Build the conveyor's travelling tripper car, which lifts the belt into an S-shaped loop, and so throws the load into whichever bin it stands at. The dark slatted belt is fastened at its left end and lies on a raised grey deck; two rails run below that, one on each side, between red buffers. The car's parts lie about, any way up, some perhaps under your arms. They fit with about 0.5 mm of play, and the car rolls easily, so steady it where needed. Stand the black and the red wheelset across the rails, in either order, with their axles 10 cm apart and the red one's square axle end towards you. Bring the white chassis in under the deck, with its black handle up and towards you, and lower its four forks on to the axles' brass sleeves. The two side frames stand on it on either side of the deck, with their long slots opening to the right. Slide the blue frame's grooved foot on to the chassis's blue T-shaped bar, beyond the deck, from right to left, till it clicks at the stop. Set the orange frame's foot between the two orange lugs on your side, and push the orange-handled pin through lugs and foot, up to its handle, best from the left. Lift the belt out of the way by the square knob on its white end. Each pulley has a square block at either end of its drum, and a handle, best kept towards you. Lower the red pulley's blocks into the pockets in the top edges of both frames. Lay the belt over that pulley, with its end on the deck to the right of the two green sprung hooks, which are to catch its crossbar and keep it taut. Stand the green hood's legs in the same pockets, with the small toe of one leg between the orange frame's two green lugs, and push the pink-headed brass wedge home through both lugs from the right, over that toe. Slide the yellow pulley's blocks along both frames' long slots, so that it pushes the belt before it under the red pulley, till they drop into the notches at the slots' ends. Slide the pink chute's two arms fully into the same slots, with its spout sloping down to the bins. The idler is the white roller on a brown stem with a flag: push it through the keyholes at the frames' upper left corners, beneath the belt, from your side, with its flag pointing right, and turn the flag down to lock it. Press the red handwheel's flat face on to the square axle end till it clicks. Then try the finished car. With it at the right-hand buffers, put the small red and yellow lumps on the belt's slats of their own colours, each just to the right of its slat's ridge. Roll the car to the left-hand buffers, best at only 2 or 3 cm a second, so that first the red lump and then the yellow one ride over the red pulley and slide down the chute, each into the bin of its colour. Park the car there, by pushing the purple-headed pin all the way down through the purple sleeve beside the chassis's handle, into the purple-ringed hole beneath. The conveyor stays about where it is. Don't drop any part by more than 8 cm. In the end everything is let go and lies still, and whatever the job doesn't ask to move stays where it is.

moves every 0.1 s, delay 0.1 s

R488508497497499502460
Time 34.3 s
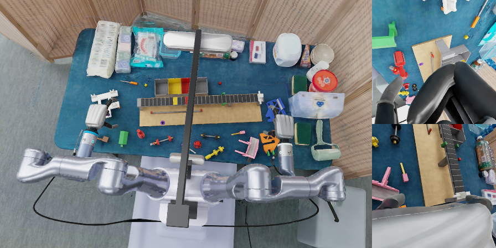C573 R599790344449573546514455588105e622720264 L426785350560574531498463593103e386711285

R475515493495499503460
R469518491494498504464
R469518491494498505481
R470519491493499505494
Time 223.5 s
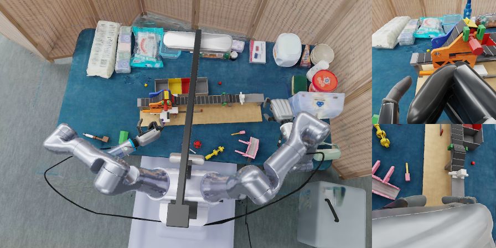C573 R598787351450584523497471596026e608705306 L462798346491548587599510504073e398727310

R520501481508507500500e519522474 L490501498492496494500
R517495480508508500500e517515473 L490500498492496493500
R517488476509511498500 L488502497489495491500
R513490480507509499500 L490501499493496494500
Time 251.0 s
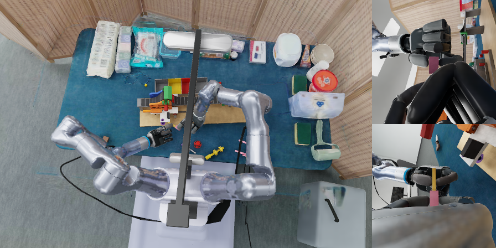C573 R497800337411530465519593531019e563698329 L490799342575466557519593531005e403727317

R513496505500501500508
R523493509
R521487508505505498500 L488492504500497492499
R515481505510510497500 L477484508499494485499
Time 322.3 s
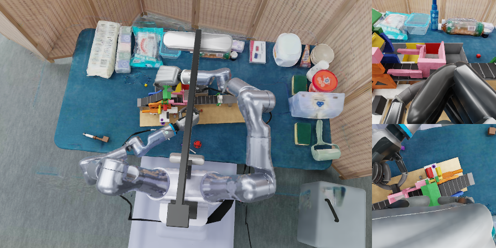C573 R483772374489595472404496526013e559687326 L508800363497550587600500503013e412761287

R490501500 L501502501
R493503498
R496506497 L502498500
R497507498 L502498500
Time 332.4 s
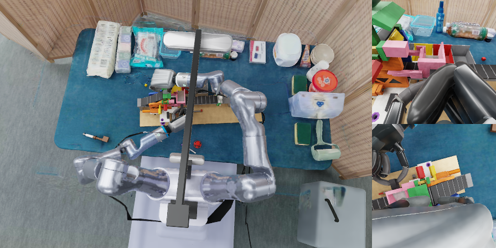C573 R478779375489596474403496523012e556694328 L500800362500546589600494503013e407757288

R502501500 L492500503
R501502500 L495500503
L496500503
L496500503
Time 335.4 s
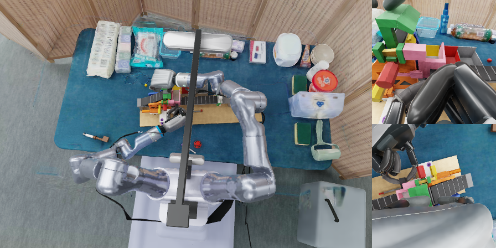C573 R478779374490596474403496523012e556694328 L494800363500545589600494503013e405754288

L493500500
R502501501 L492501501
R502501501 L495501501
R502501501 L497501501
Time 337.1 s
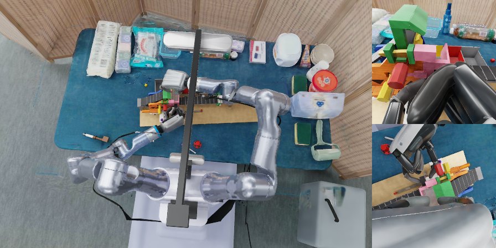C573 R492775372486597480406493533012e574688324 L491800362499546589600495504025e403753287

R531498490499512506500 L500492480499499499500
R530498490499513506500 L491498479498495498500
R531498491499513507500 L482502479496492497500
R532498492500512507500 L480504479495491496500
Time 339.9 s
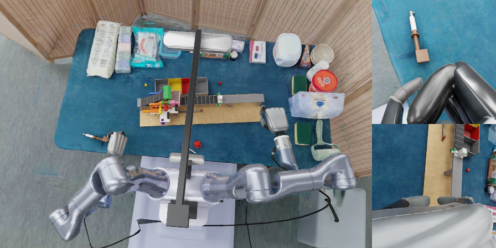C573 R591783345456583533492460591012e622706272 L417815327462584538546481587037e403737241

R522500496502507502500 L481503500498495497500
R518499497502506501500 L492504502499498498500
R518499497502505501500 L496506503
R520499498502505501500 L496507504500499499500
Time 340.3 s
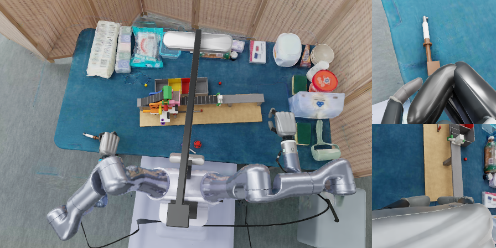C573 R599784342456581538501458591012e623708269 L409817327463587533539482590037e402736242

R516498499502505501500 L498505504
R513498499502504501500 L500503503
R510497500502503501500 L500502503
R510497500501503500500 L500502503500500499500
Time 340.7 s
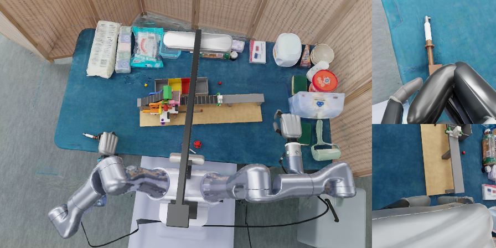C573 R605784341457580541507457590012e623709267 L407819327463587533538482591037e402737243

R509497500501503500500 L500502503
R510497500502503500500 L500502503
R510497500502503501500 L500502503500499500500
R507497501 L501501503
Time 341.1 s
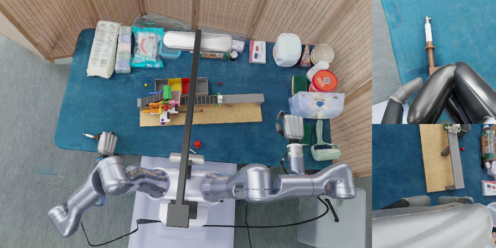C573 R608784340458580543510457590012e623709266 L406820328463587532537482591037e402738243

R504497502 L503501502
R503497502 L503500501
R502497502 L503500501
R502497502 L503500501
R502496502 L503500501
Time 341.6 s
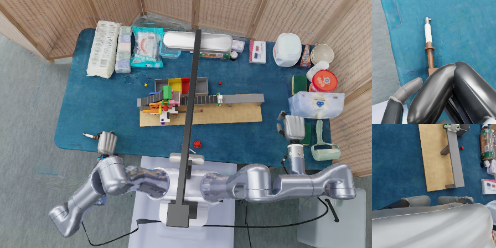C573 R608784340458580543511457590012e623709266 L406820328463587532537482591037e402738243

R502498501 L502500501
hold
hold
hold
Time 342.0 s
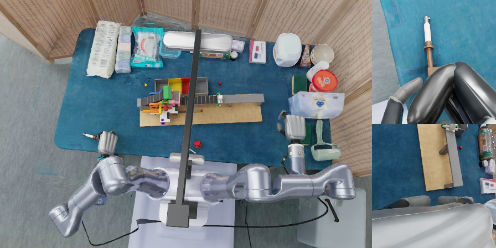C573 R609784340458579544511456589012e623709266 L407820328463587532537482591037e402739244

hold
L498505502
L497508503
L497507504
L497505504
L497505504
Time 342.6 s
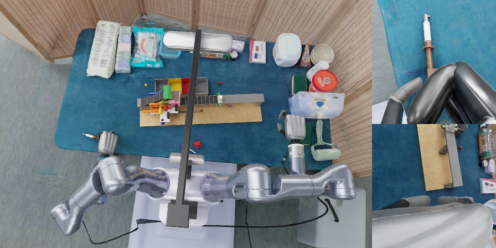C573 R609784340458579544511456589012e623709266 L406823329463587532537483591037e402740245

L497506503
L497506503
L498503502
L499501502500499499489
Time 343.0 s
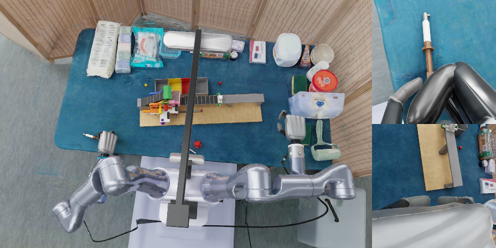C573 R609784340458579544511456589012e623709266 L405825330463587532537483591037e403742247

L499501502500499499489
L500501502501500500467
L500501501500501500471
L500500501500500500478
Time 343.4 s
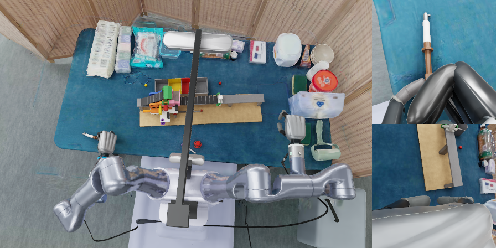C573 R609784340458579544511456589012e623709266 L405826331463587532536482592026e403743247

L500500500500500500478
L500500500500500500478
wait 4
L503486500500502500490
L506473500500503500490
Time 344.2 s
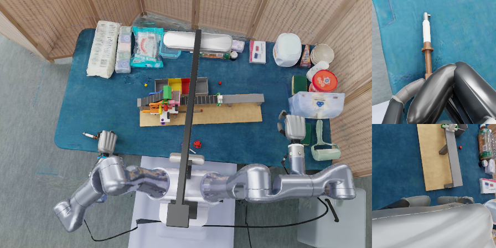C573 R609784340458579544511456589012e623709266 L405825331463587532537482591026e402742247

L518474499501509500490
L529482499500515500490
L522491499500512501490
L522491500501513501490
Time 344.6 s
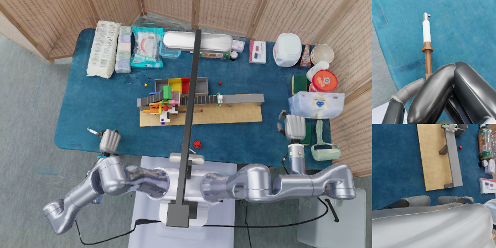C573 R609784340458579544511456589012e623709266 L413816331468587538550482584026e397734247

L530491499501517501490
L521493500500512500490
L521493500500512500490
L529491499500517501490
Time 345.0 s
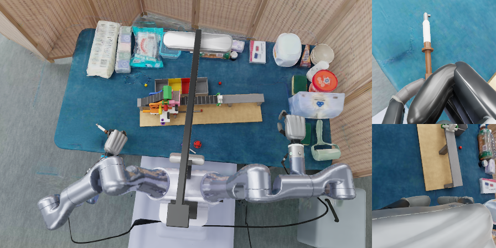C573 R609784340458579544511456589012e623709266 L421813330474587543564482575026e394731251

L535489499501520501490
L534489500501519501490
L534489500501519501490
L534489499500520501490
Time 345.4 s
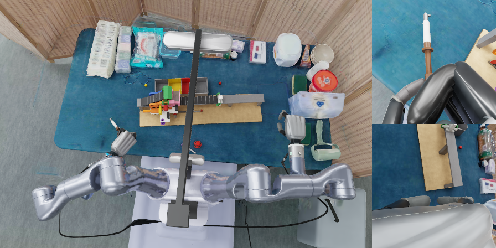C573 R609784340458579544511456589012e623709266 L435809330485586549582483555026e390727259

L534490499500520501490
L534490499501520501490
L535490499500520501490
L533490499500519501490
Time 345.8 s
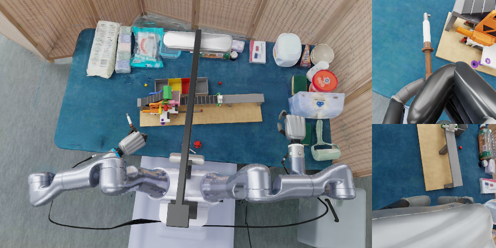C573 R609784340458579544511456589012e623709266 L449805330499585552594484529026e387723270

L520493500501512501490
L517495499500510501490
L518495498500510501490
L519493500501510500490
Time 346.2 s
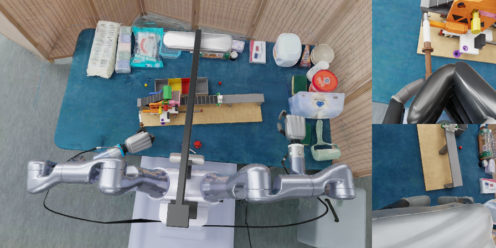C573 R609784340458579544511456589012e623709266 L459802330508585552598485509026e386720280

L515496499500508500490
L509498499500505500490
L506499502500504500490
L506500504500504501490
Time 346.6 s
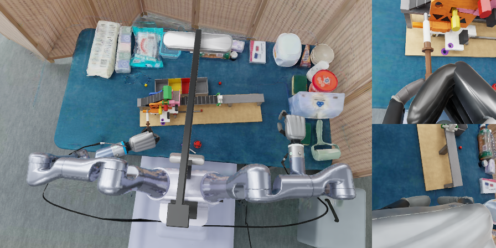C573 R609784340458579544511456589012e623709266 L463801330513585551599484502026e386719284

L506499506500503501490
L506499505500503500490
L506498506501503500490
L505499506501503500490
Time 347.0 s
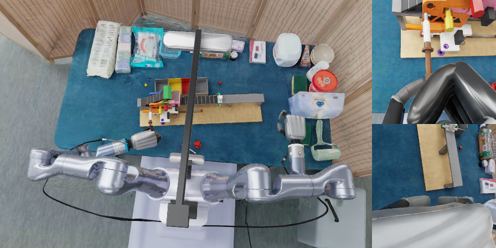C573 R609784340458579544511456589012e623709266 L466801332514585550599485497026e387719288

L505499505
L503499503
hold
hold
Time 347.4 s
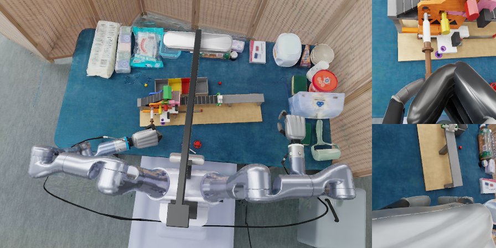C573 R609784340458579544511456589012e623709266 L467800333515585550599485495026e387719290

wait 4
L500500503
L499500506
L499500506
L499500506
L499500506
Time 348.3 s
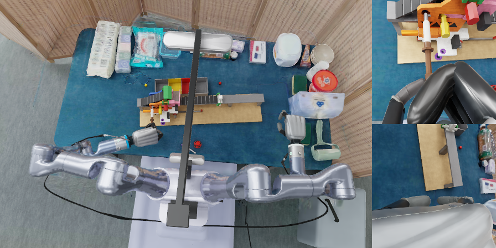C573 R609784340458579544511456589012e623709266 L467800335515585550599485495026e388719291

L499499506
L500499503
hold
hold
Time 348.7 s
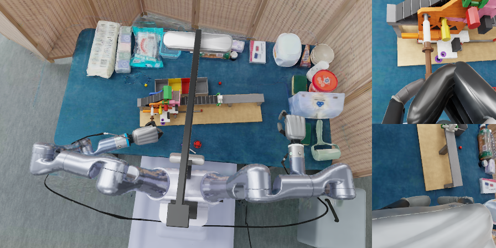C573 R609784340458579544511456589012e623709266 L467800337515585550599485495026e388719292

hold
L509500500
L520500501
L525499500
L521499500
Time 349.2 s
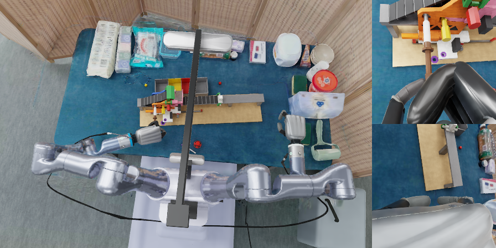C573 R609784340458579544511456589012e623709266 L472800337515585551599485495026e388721293

L516500500
L512500502
L510500503
L508500504
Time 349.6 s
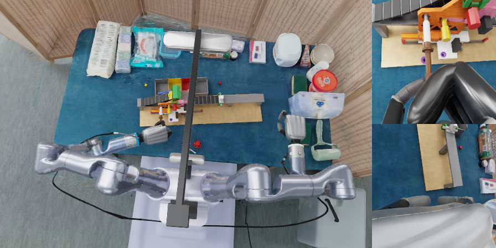C573 R609784340458579544511456589012e623709266 L478800338515585550599485495026e389724294

L506500503
L503500504
L501500506
L500500507
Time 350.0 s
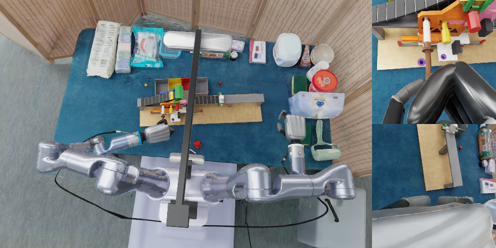C573 R609784340458579544511456589012e623709266 L480800339515585550599485495026e390724295

L500500505
hold
hold
hold
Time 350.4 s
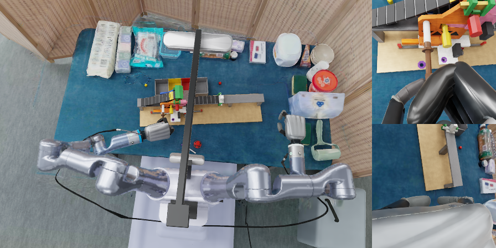C573 R609784340458579544511456589012e623709266 L480800341515585550599485495026e390724296

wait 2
L500500504
L499500509
L499499512
L499500512
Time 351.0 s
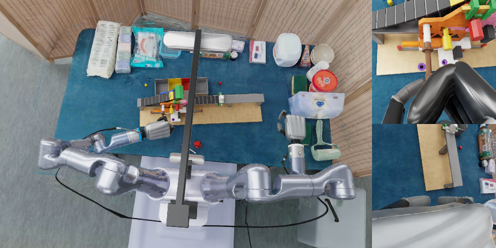C573 R609784340458579544511456589012e623709266 L480800343515585550599485495026e391724298

L499500510
L499500509
L500500507
L500499507
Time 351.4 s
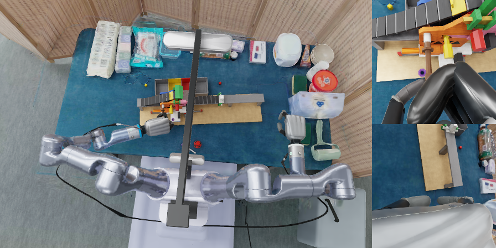C573 R609784340458579544511456589012e623709266 L479800347515585550599485495026e392724300

L500499507
L500500507
L500500505
L500499502
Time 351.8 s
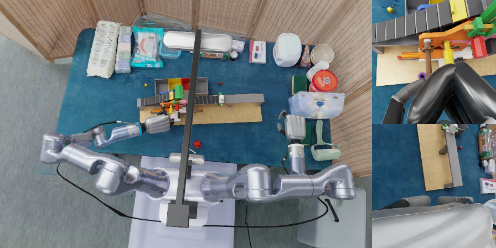C573 R609784340458579544511456589012e623709266 L479800349515585550599485495026e392724302

hold
hold
hold
L500500503500499500490
L500500506
